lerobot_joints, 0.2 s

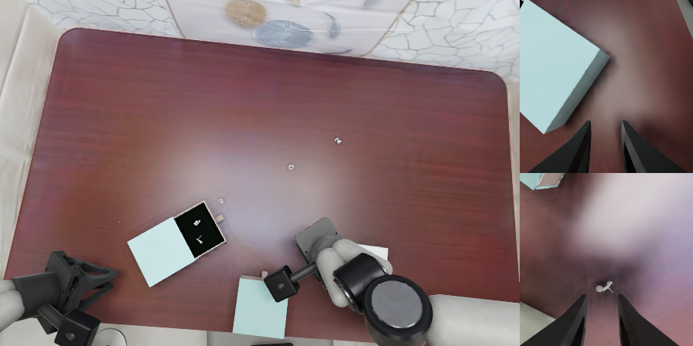R joints -52 36 -95 -111 -18 46 -49, 293 -60 29, 1 0 -100, 89 46 0, 23. L joints -7 93 -39 -104 -16 -41 -30, 266 313 54, 0 -53 -85, -86 44 -27, 23. Camera 347 67 590, 17 -5 -98, -6 -100 4
{"right_j1.pos": -52.5, "right_j2.pos": 35.7, "right_j3.pos": -95.4, "right_j4.pos": -111.3, "right_j5.pos": -18.1, "right_j6.pos": 46.4, "right_j7.pos": -48.8, "right_grip.pos": 26, "left_j1.pos": -6.8, "left_j2.pos": 93.1, "left_j3.pos": -39.1, "left_j4.pos": -103.7, "left_j5.pos": -16.2, "left_j6.pos": -41.4, "left_j7.pos": -30.0, "left_grip.pos": 25}

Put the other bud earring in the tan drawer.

{"right_j1.pos": -51.9, "right_j2.pos": 35.4, "right_j3.pos": -95.2, "right_j4.pos": -110.4, "right_j5.pos": -18.3, "right_j6.pos": 45.5, "right_j7.pos": -48.7, "right_grip.pos": 27, "left_j1.pos": -6.9, "left_j2.pos": 93.1, "left_j3.pos": -39.0, "left_j4.pos": -103.7, "left_j5.pos": -15.9, "left_j6.pos": -41.4, "left_j7.pos": -30.0, "left_grip.pos": 27}
